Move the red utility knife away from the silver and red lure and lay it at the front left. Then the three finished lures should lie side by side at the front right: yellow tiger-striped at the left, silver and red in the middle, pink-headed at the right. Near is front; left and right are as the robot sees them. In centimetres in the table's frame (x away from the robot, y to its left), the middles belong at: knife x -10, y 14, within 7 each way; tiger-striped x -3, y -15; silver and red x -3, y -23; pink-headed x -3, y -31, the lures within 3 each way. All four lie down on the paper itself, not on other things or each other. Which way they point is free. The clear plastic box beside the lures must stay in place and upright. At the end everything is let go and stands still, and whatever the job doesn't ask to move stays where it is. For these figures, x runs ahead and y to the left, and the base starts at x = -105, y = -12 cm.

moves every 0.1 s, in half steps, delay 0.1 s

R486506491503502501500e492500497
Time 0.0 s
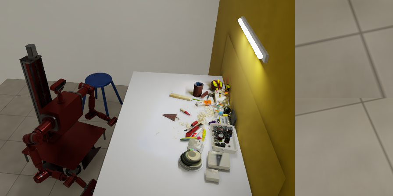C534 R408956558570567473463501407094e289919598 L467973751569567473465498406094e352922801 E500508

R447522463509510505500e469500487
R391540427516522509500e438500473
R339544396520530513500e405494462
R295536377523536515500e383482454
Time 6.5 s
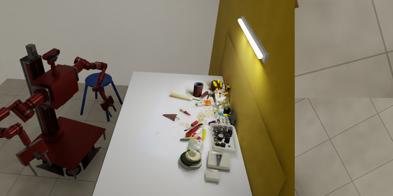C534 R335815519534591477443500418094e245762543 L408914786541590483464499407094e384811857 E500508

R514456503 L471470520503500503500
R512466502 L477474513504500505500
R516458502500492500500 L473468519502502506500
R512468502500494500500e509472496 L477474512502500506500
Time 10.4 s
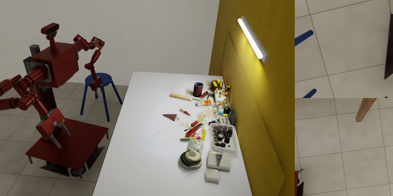C534 R377760524540591490475500403094e281703536 L374873812517598494467500405094e381754865 E500508

B518504511
B518504511
B518504512
B518504512
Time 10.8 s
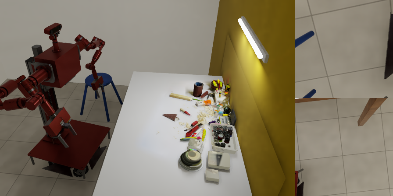C534 R386760525540591491477500403094e290703535 L377873813517598495470500405094e382754866 E500508

B518504512
B518504512
B518504512
B518504512
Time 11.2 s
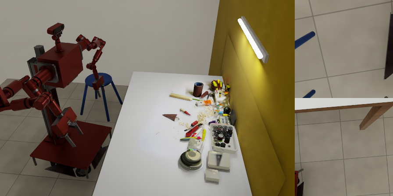C534 R396760526540591492480500402094e299703534 L379873814517598495472500404094e384754867 E500508

B517504511
B517504511
B517504511
B518504512
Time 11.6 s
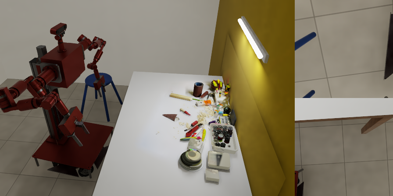C534 R406760528541591493482500402094e309703533 L381873815517598496474500403094e385754868 E500508

B518504512
B518504512
B518504512
B518504511
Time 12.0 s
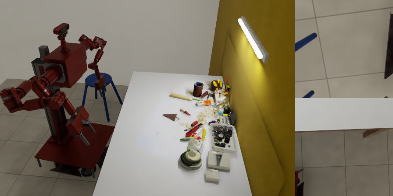C534 R414760529541591494484500401094e317703532 L383873816517598496477500403094e386754869 E500508

B518503512
B518503512
B518504512
B518504512
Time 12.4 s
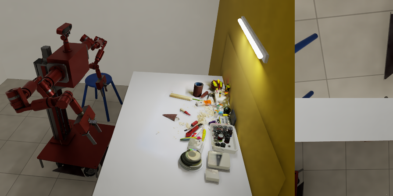C534 R423760531541591495487500401094e326703532 L386873817517598496479500402094e387754870 E500508

B518504511
B518504511
B518504511
B518504512
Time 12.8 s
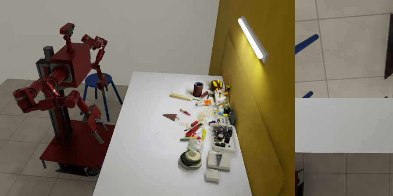C534 R433760533541591496489500401094e336703532 L388873818517598497481500402094e388754871 E500508

B518504512
B518504512
B518504512
B518504512
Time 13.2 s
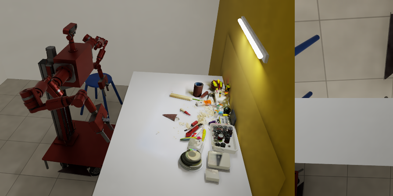C534 R442760536541591497492500400094e346703532 L391873819518598497484500401094e389754873 E500508

B518504511
B518504511
B518504512
B518504512
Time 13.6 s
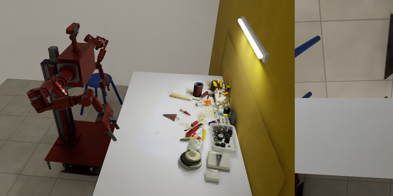C534 R451760538541591498494500400094e355703532 L393873821518598498486500401094e390754874 E500508

B518504512
B518504511
B518503511
B518503512
